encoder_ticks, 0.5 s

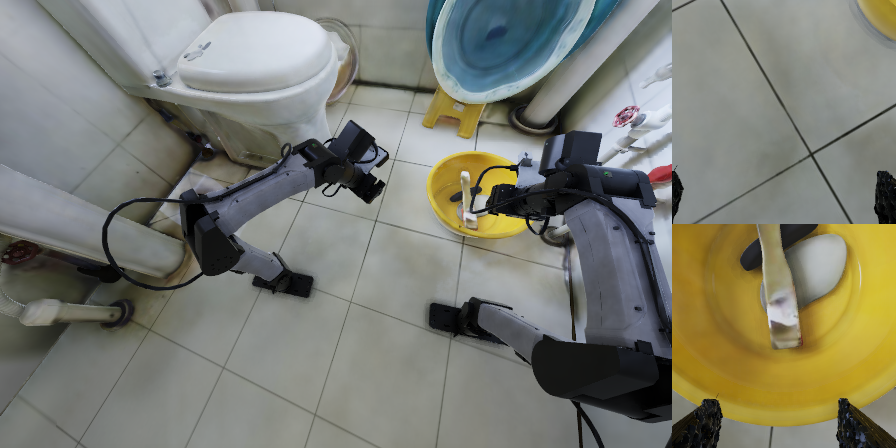R joints -2 70 71 -67 0 -1, 272 -288 214, 41 0 -91, -2 -100 -1, 57. L joints -37 83 73 -46 0 0, 301 55 202, 45 -34 -83, -60 -80 0, 93. Camera -82 5 734, 40 19 -90, 22 -97 -10
2030,2841,2852,1289,2046,2039,57,1624,2995,2883,1527,2047,2043,93

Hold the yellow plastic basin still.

done
